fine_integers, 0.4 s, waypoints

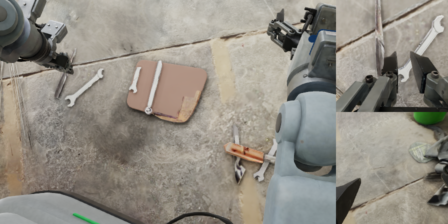R 546 -214 237, 82 11 -57, 13 -99 -1, 101. L 319 288 61, 0 -1 -100, 5 -100 1, 18. Camera 203 -148 855, 13 19 -97, 36 -92 -13
54623,-21382,23726,-27168,-1800,-14273,10140,31854,28770,6097,31287,797,15,1806

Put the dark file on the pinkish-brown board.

54623,-21382,23725,-27168,-1800,-14273,10140,30861,32460,4297,31338,594,-16,1738
